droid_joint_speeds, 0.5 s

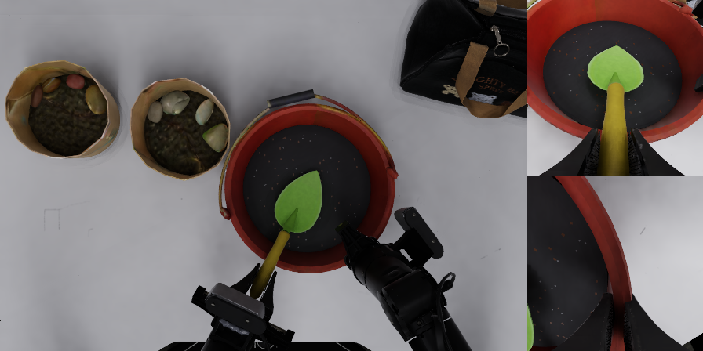R joints 26 95 -73 1 60 78, 316 -128 164, 17 14 -98, -76 -62 -22, 7. L joints -61 83 -53 61 29 -82, 281 15 211, 67 -38 -64, -42 -90 9, 18. Camera 412 17 1106, 2 0 -100, 1 -100 0

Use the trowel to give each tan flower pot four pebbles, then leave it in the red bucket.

[0.00, 0.00, 0.00, 0.00, 0.00, 0.00, 1.00, 0.00, 0.00, 0.02, 0.05, -0.01, -0.05, 1.00]
